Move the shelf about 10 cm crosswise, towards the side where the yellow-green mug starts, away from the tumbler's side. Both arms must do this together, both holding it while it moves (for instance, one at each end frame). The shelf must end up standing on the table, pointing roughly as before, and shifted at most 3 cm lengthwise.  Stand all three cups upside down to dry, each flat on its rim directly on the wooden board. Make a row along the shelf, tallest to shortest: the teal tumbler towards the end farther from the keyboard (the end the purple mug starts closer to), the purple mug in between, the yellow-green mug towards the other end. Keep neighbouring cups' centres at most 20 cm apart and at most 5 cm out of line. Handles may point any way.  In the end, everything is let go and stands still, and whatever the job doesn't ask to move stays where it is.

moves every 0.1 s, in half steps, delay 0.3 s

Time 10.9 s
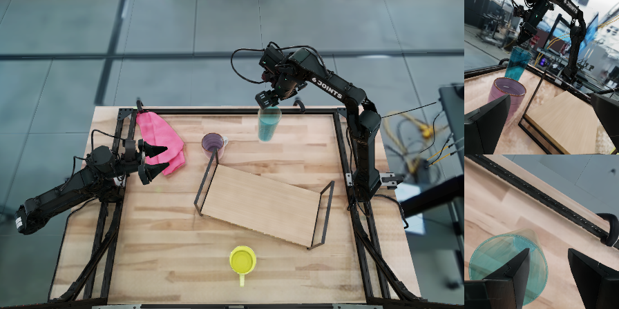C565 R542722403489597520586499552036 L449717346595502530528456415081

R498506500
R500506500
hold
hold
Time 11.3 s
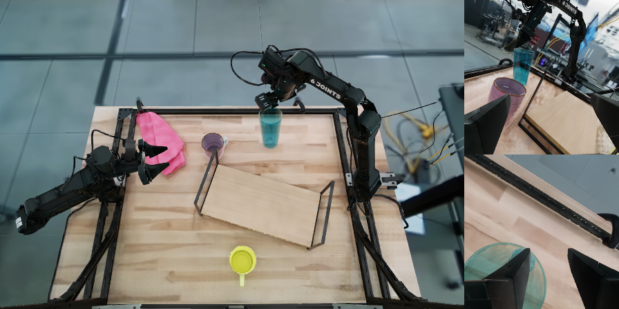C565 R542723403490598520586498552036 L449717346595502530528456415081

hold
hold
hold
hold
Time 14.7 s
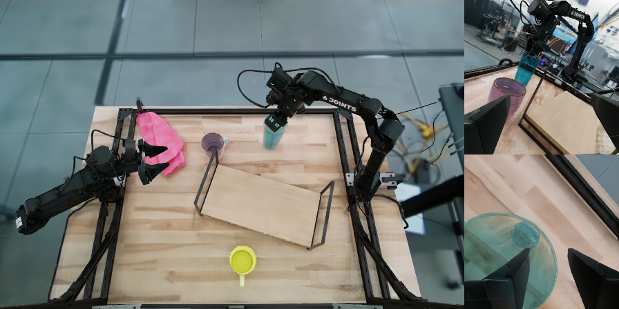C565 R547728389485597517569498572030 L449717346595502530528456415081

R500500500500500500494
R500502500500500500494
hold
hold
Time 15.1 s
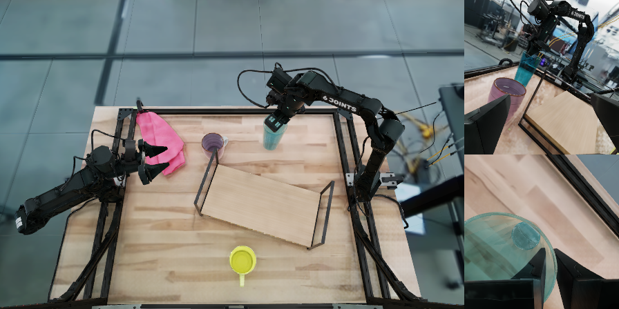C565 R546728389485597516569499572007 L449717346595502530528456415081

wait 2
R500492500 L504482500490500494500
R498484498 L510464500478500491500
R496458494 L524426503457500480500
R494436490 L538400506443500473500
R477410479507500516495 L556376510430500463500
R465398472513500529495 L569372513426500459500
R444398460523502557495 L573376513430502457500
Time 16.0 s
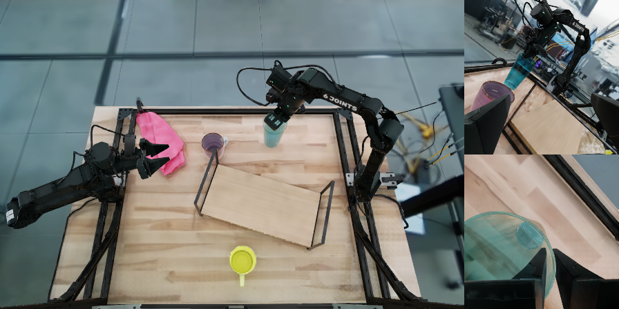C565 R546723388485597516569498572006 L452706346595499530522437426081

R434406453527502575495 L573384513434502455500
R436412449526500581495 L556416510452502466500
R444414448522498579495 L542442506465504476500
R448418452515496575495 L520476503485502489500
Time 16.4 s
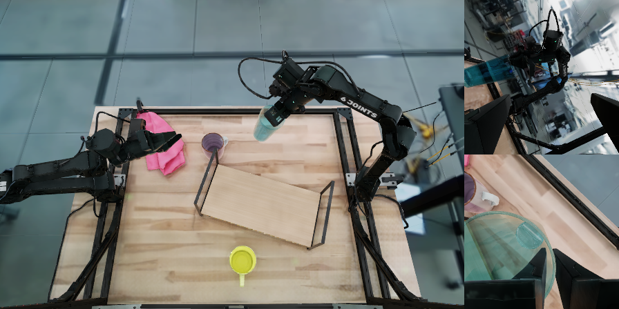C565 R538705382461588527569508572006 L465681348594487532499406466081

R450418454511494574495 L508492500496500496500
R458424454507494570495
R468428455505494568495
R478438457501492562495
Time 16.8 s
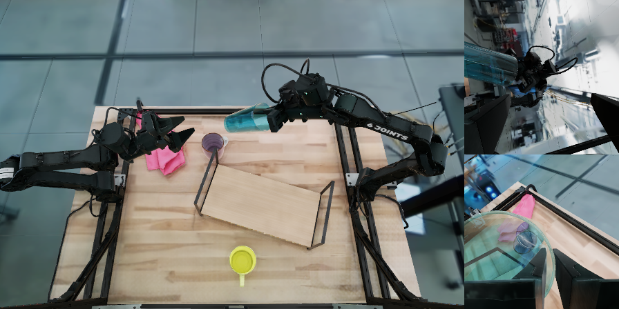C565 R526689373422551537557533575006 L473672349592481534485402486081

R486444459500490556495
R495458468500492542495
R497470478499494530495
R499484488499498514495
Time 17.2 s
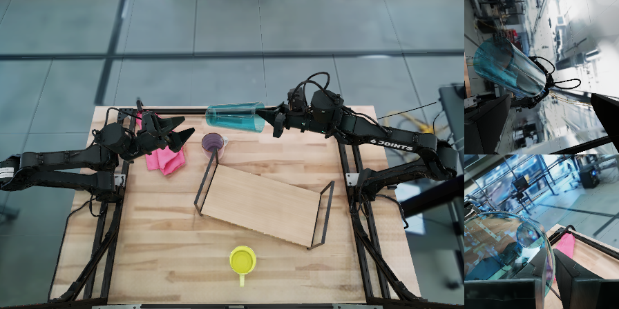C565 R519677364406510534534552578006 L473672349592481534485402486081

R500494494
R502496498
R502496500
R500494498
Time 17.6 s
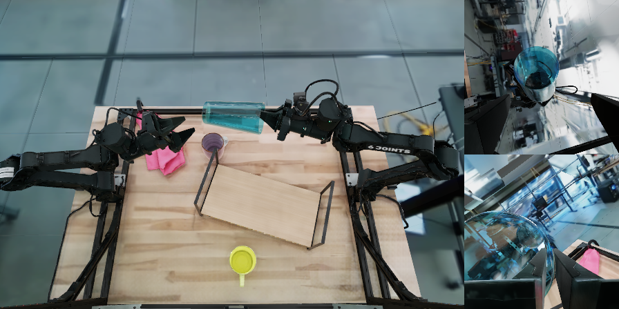C565 R518672360405494531522558579006 L473672349592481534485402486081

R502494500
hold
hold
hold
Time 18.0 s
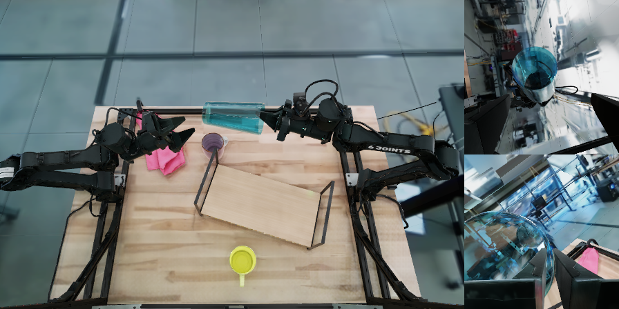C565 R518672360405494531522558579006 L473672349592481534485402486081

hold
L517506515500506498500
L533510529500510496500
L556502536502512494500
L574494537500510496500
L565490529
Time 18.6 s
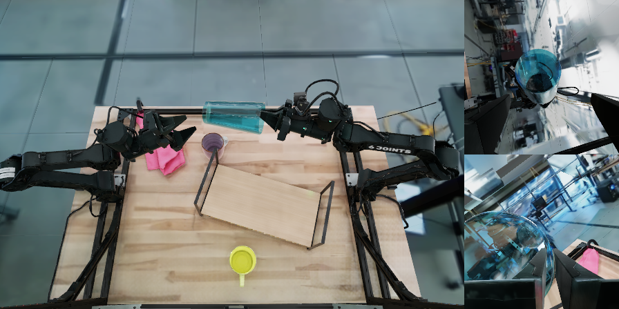C565 R519671360405494531522558579006 L475673351592481533485402486081

L551488516
L532492509
L518494505
L506498502502500498460
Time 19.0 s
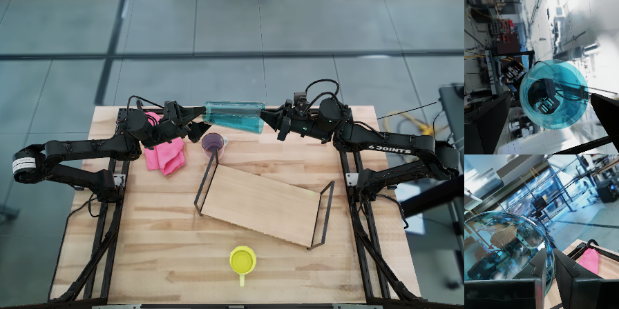C565 R519671360405494531522558579006 L488672358594479528482402487081

L502498502500500498460
L500498500500500500460
L500500500500500500460
L500502500500500500460
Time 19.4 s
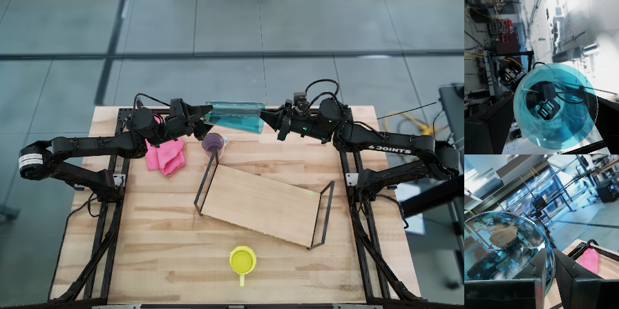C565 R519671360405494531522558579006 L491671359594478528481403487068

L500502500500500500460
hold
hold
hold
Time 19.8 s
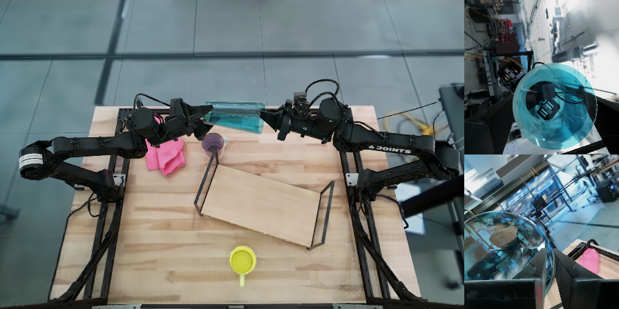C565 R519671360405494531522558579006 L491671359594478528481403487068

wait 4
R500502500502500500531
R500500500500500500531
R500502500500498500524
R498504500500498500505
R498504500
hold
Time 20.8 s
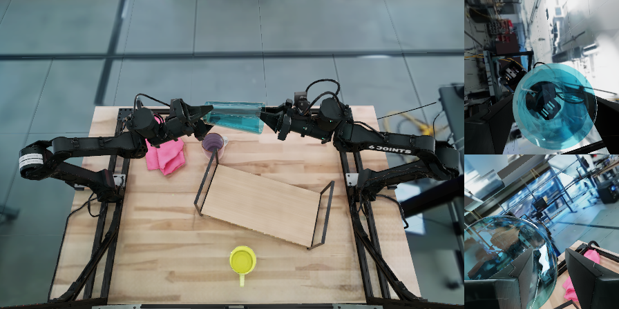C565 R519671360405493531522558579033 L491672359594478528481403487068

hold
R504502498
R512500495
R528498493
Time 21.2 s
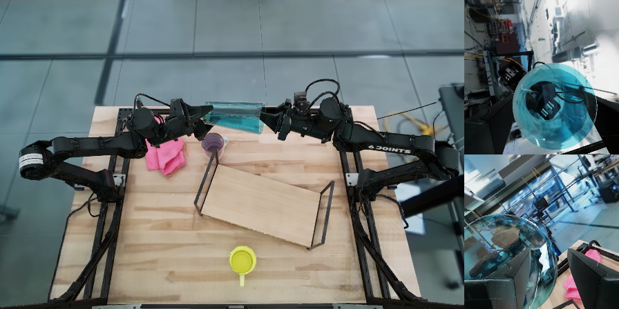C565 R519671360405493530521558579036 L491672359594478528481403487068

R542498488
R561496481
R575498479
R565498483 L508508494505500512490
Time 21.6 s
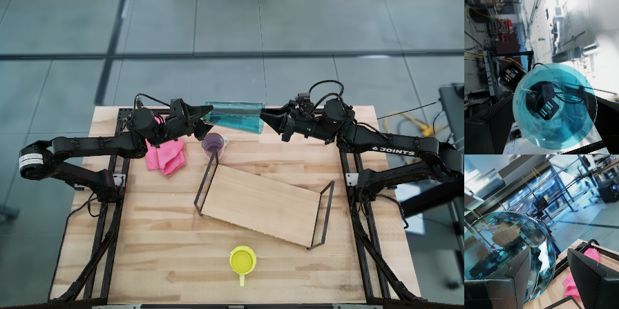C565 R522671359405493530521558579036 L491672359594478528481403487068

R549498486 L515516487509498522490
R526498493 L529528475520500539490
R510498498 L537538468528502553490
L536550456537508564490
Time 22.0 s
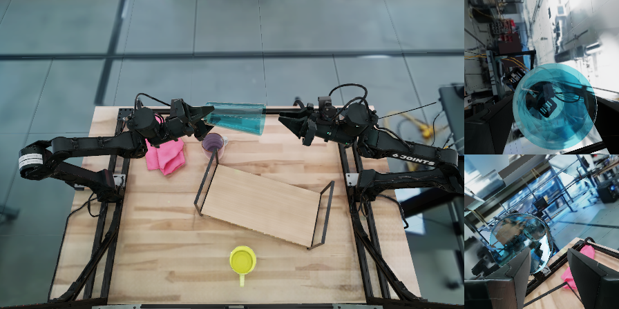C565 R536670355405493531521558579036 L493674357595485527489402484068

L532554451541512570490
L524560447545518572490
L516560445547524572490
L513562441547532570490
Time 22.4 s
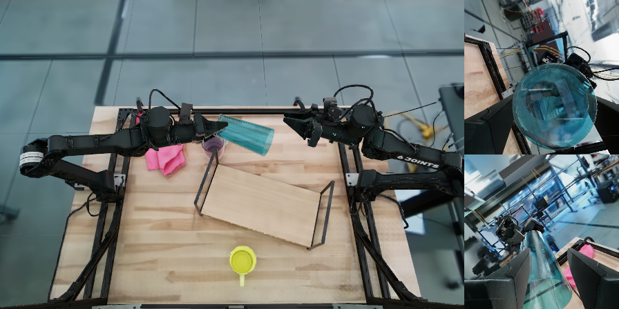C565 R537670355405493530521558579036 L498681351596514523522409465068

L513560439547536568490
L507560440547540566490
L503560438545546564490
L497564438541550562490
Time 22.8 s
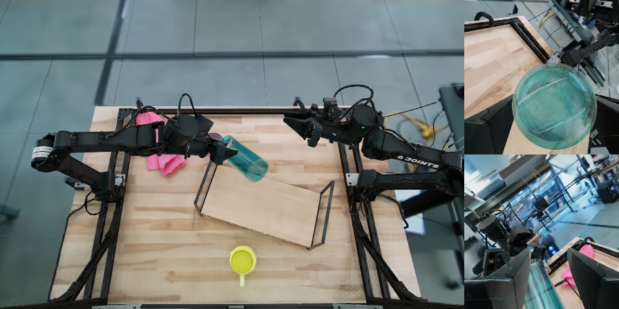C565 R537670355405493530521558579036 L501694339583553517549445432068

L493570440539550560490
L492572462526532537490
L497574482513516515490
L502560498502504504490
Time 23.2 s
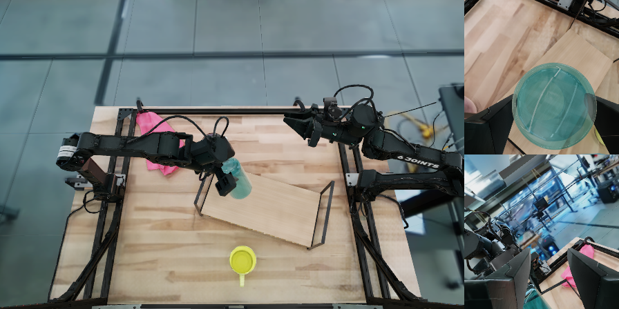C565 R537670355405493530521558579036 L500707327558580514537490408068

L500540500
L500522500
L500514500
L498510500
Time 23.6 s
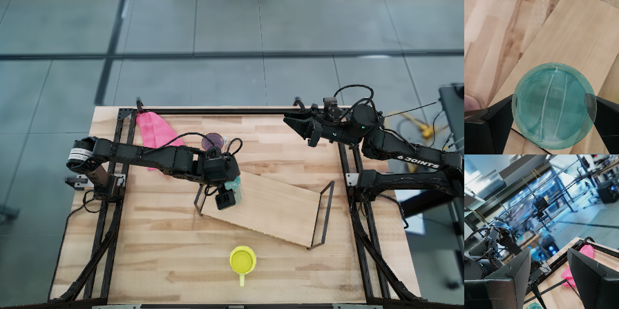C565 R537670355405493530521558579036 L500719324549586515526502404068

L498508500
L498510498
L498508498
L498508500
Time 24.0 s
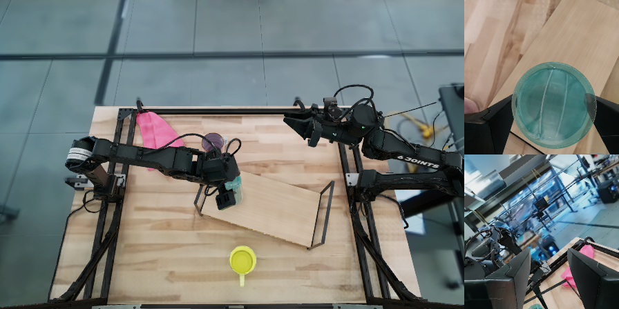C565 R537670355405493530521558579036 L500720324551585516527502404068

L498506500
L498506498
L498506498
L498506500
L498506500
L498506500
L498506500
L498506498
L498506498500500502514
L498506500500500502514
L498506500500500502512
L502496500
L502494498
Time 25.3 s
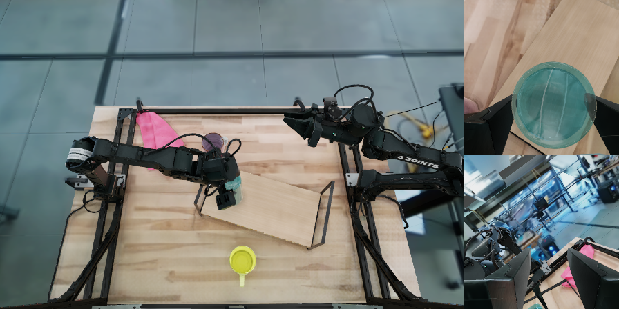C565 R537670355405493530521558579036 L500721324550585516527502404073

L502496500
hold
L498492500
L494488498
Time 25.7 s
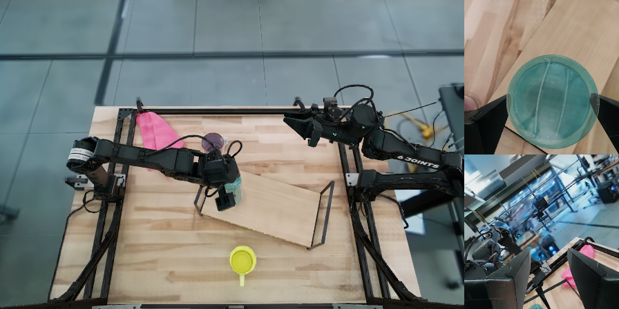C565 R537670355405493530521558579036 L500722324549586515526502404080

L490470496
L484456495
L477434489500502500460
L475424483502504500460
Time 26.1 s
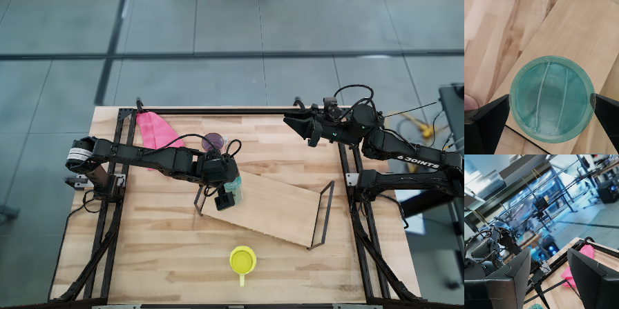C565 R537670355405493530521558579036 L499720324549586515526502404080

L490432462504514498468
L510450444504524496487
L525476425504534496500
L532496416504538498500
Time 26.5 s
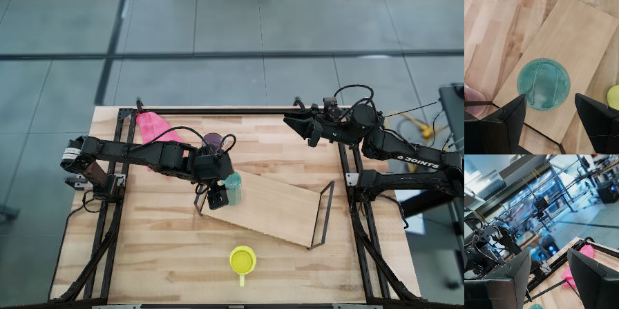C565 R537670355405493530521558579036 L495707321550585515524503403044

L536536414500534506500
L534562416497530512500
L532586416495526516500
L532596412495526518500
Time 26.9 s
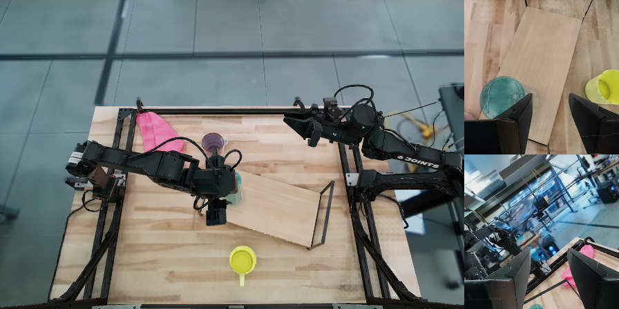C565 R537670355405493530521558579036 L501704304553584504498505400036

L530588413499526512500
L526574411500526508500
L519552431502520504500
L512536451502514502500
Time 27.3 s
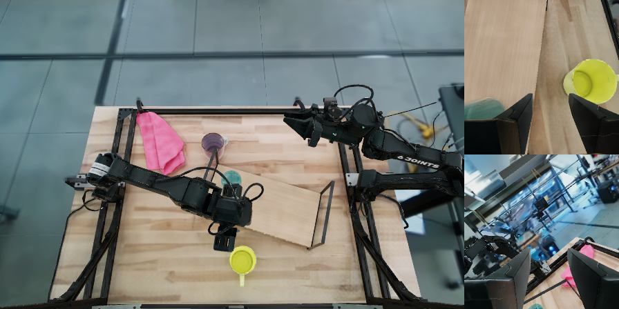C565 R537670355405493530521558579036 L507723287543590492480501402036

L507518480500508500500
L504506492
hold
hold
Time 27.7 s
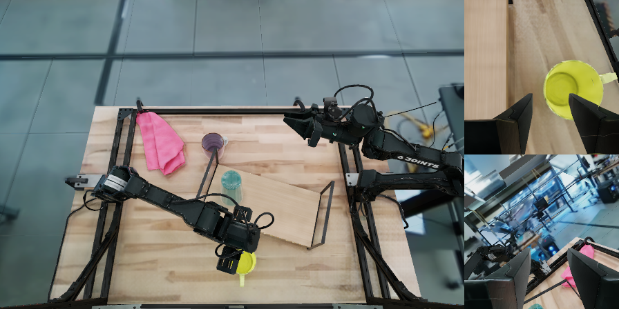C565 R537670355405493530521558579036 L510730277540591489470502405036

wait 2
L502518502500498500500
L506536504500496502500
L510558504
L514568501500496500500
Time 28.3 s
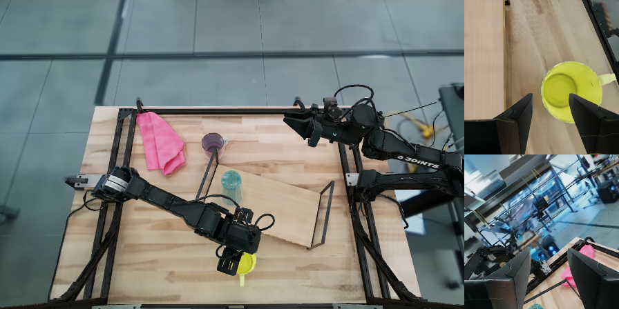C565 R537670355405493530521558579036 L510731276540591488469501405036

L510558498
L508542498
L506526500
L502516500
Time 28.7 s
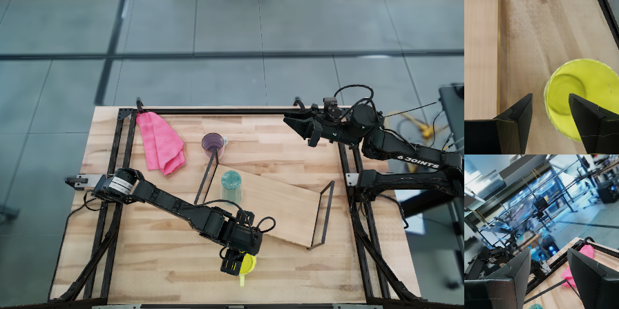C565 R537670355405493530521558579036 L512742276540591488471501404036

L500508502502500500464
L500504502502500500464
L500502502500500500477
L498502500500500502493
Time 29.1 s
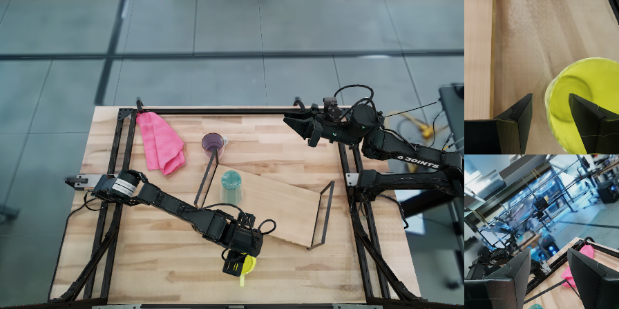C565 R537670355405493530521558579036 L513747276540591489471501404029

L500504502500500502494
L500502500500500500494
hold
hold
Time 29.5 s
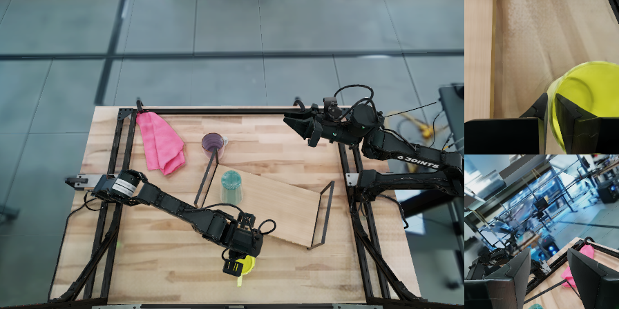C565 R537670355405493530521558579036 L513746276541591489471501404007

hold
hold
R496506492510494492507 L500492502
R491514484519490485507 L502484502
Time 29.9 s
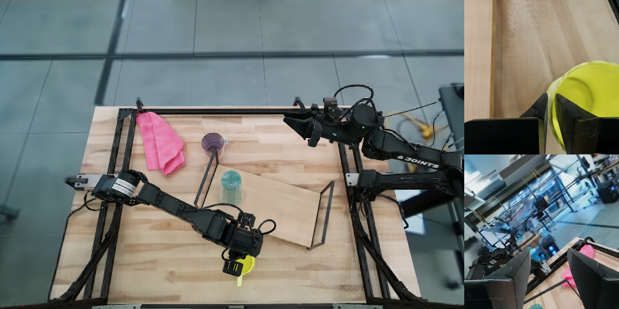C565 R537670355405493530521558579036 L513746276541591489471501404007

R487524471539476476500 L508452504
R482534459553464470500 L514422507
R484542447563452469500 L529400511515518481494
R485546441565444471500 L541398512530536465494
R493550440561438479500 L544408510548548454494
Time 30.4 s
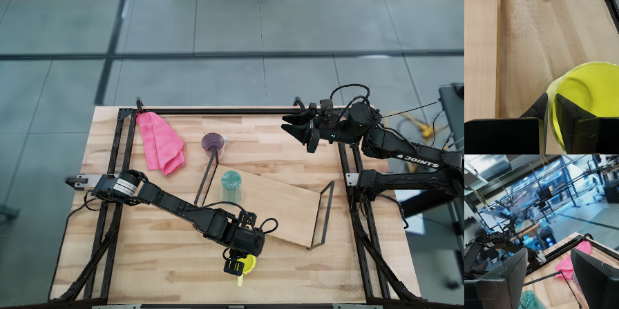C565 R536673351402500518517540590042 L514741277540591489471501404007

R499552436557432485500 L542418508556550449494
R507552436550426498500 L536424510564546449494
R513550433544420506500 L533422513568542449494
R519548437529422515500 L525418515574534453494
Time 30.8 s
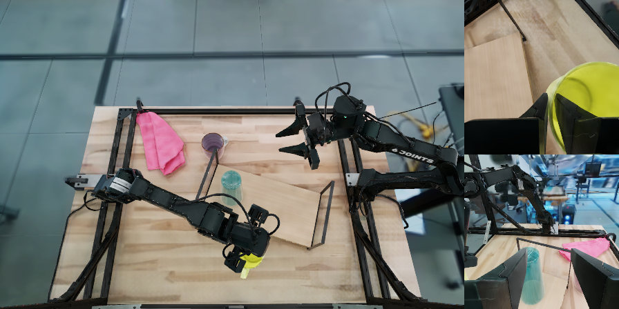C565 R533683339403517481480498598042 L522723279558581497452531418007

R523540439515424521500 L521418517578528456494
R518528457503444520500 L517420519582518460494
R515516469497462518500 L517422521584512462494
R505508486496484508500 L511422530587500466494
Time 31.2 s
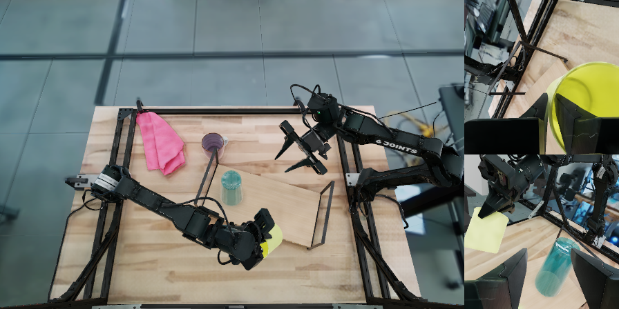C565 R536692326424522439435472571042 L529708282582556510452578460007

R502504496 L506422536587490468494
L496426538577482475494
L490432542569476477494
L487448533547480484494
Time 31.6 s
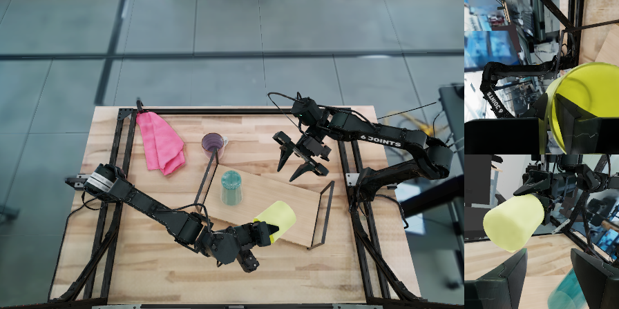C565 R538696321438515423423466554042 L532693286594522528473595517007

L489464523532484491494
L494480510512492495494
L496490504
hold
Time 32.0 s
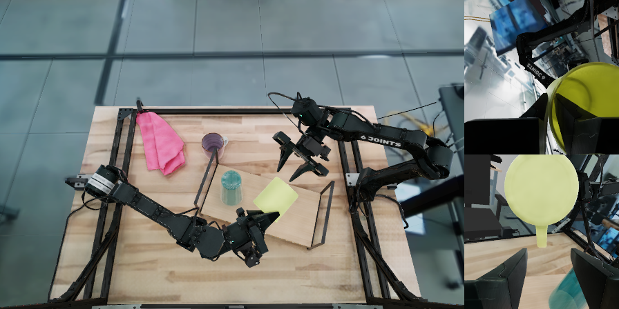C565 R538696321438516423423467555042 L531681292590494543480583552007

hold
L500496502
L500496502
L500496500
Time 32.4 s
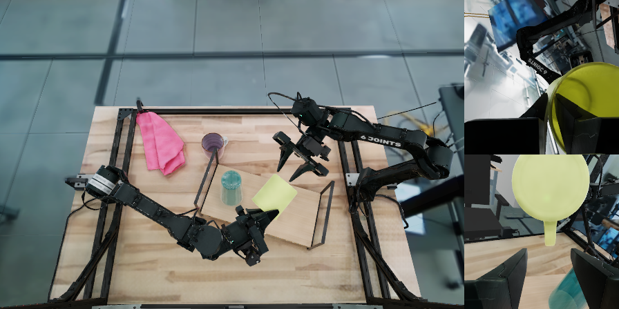C565 R538696321438516423423467555042 L530679293589492545480581555007

L500496500
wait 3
R484510493502498502500
R469520483504498502500
R457526468504500502500
R452524458
R460516460
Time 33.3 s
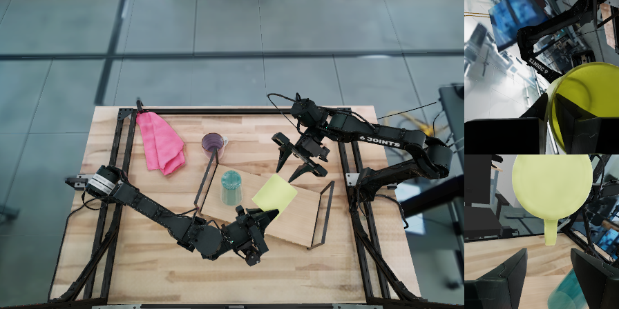C565 R535697319439516422423465553042 L530679293589491545480581555007

R471510467
R481506481
R489504488
R496502496500500500460
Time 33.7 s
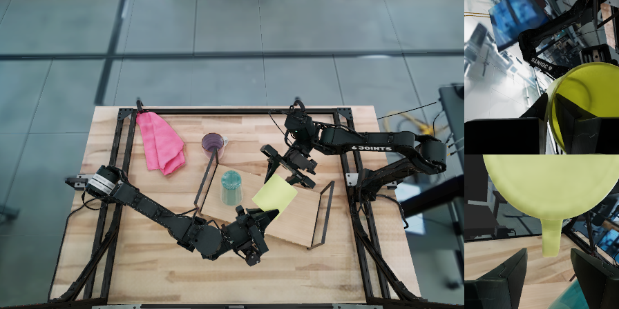C565 R528701312438516423424464553042 L530679293589491545480581555007

R498502500500500500460
R500502502500500500471
R500502500500500500488
R500502500500500500488
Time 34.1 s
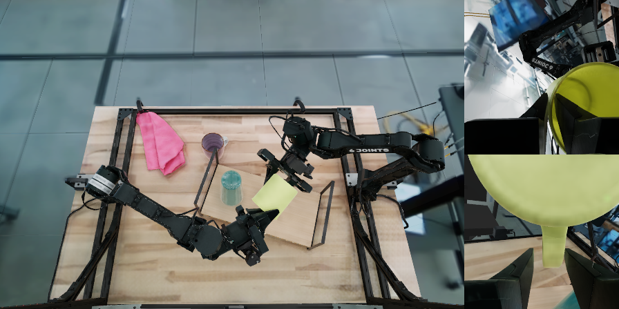C565 R526701310438516423424464553021 L530679293589491545480581555007

R500500500500500500488
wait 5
L498500500500500500530
L500498500500500500530
L500500500500500500523
L500502500500500500505
hold
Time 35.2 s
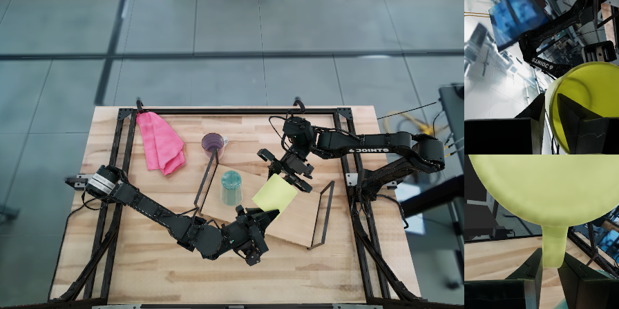C565 R526701310438516423424464553013 L530679293589491545480581554021

hold
hold
L492502494
L485502489
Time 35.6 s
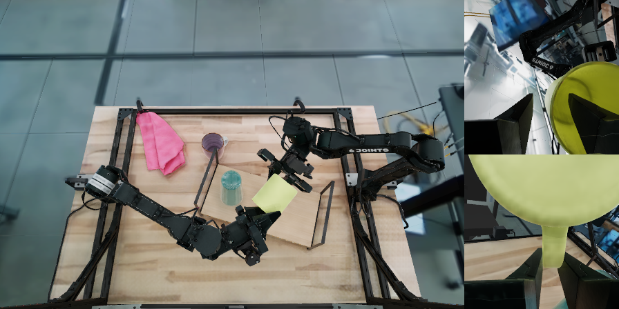C565 R526701310438516423424464553013 L530679293589491545480582554035

L463512472
L444518458
L445528468511500518500
L454532490522500535500
L461538520530502551500
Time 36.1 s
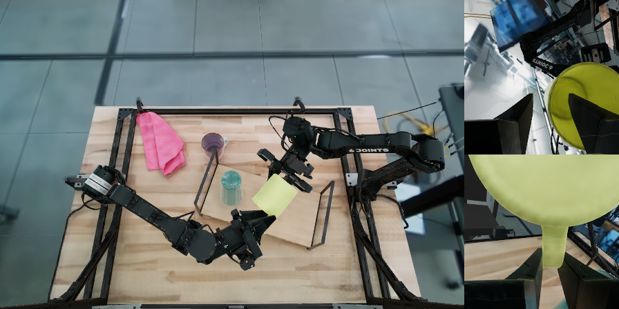C565 R526701310438516423424464553013 L525680289589491545481582555035

L464544536533502557500
L461544558533500561500
L457544568531500563500
R500514502506502496490 L448540590521498563500
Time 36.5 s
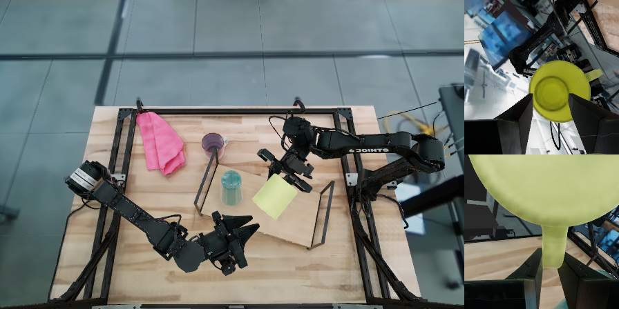C565 R526701310438516423424464553013 L516687289589507544462564567035

R500526504512504493490 L445540607513496563500
R504546508525506487490 L452538626497490558500
R507560512537506480490 L462534636486484553500
R521570519549500474490 L472530643472478541500
